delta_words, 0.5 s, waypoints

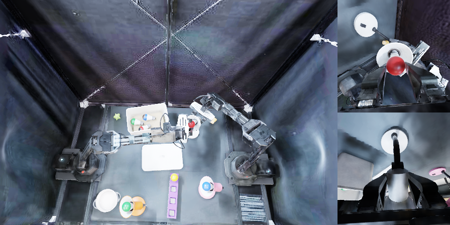R 193 1078 462, -26 92 -29, 75 0 -66, 36. L 156 996 414, 50 67 55, -5 -61 79, 39. Camera 1230, 2 90 44, 100 -3 0

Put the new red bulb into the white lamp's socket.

R left 1 near 2 tipaway 0 close 36 L right 8 down 13 away 8 tipaway 0 close 39
